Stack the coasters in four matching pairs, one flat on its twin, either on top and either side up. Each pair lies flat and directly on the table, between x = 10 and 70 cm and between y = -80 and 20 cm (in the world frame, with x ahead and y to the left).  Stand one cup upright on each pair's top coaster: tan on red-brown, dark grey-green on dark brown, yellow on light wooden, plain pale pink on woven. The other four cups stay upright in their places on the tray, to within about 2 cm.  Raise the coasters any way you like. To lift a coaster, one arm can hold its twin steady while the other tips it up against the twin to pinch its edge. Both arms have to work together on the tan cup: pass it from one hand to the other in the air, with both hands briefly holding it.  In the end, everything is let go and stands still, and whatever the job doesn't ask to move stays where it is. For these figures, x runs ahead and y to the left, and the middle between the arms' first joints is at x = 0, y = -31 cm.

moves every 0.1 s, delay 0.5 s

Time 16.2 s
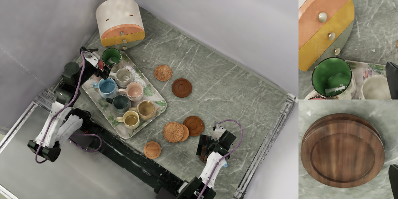C575 R574849275507597525598499478092 L448778374562516577576514436092

R458506490493510502500
R458510486492513502500
R458511486491514501500
R455511486492515501500
R468509487493513500500
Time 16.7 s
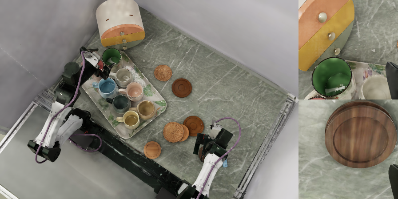C575 R565843277504597525598501479092 L448778374562516577576514436092

R470509486493514500500
R469509487493515499500
R461511487492514499500
R469511487493512499500
R472512487492514499500
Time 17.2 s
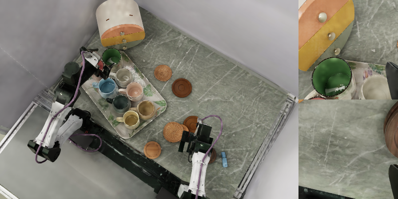C575 R547845277501598520597504474092 L448778374562516577576514436092

R471513487492515498500
R464514488491514498500
R472511489493511497500
R475509493494513497500
R473506497495514497500
